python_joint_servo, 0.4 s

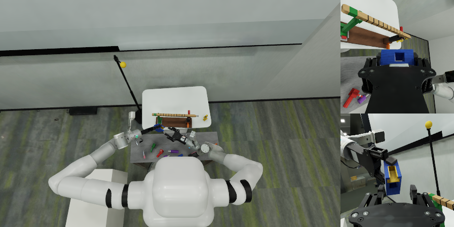R joints 24 38 -79 -84 50 -43 13, 358 33 266, 49 86 17, 87 -46 -20, 43. L joints -39 74 73 -116 -121 11 3, 383 113 294, 44 -72 -53, -10 -63 77, 60. Camera 37 14 1368, 38 0 -93, -4 -100 -2
right.servo_j([0.421, 0.659, -1.375, -1.469, 0.879, -0.744, 0.222])
right.gripper.move(0.043)
left.servo_j([-0.677, 1.293, 1.269, -2.033, -2.104, 0.186, 0.060])
left.gripper.move(0.060)

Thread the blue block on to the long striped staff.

right.servo_j([0.441, 0.556, -1.375, -1.337, 0.879, -0.837, 0.313])
right.gripper.move(0.044)
left.servo_j([-0.668, 1.294, 1.271, -1.963, -2.116, 0.249, -0.089])
left.gripper.move(0.019)
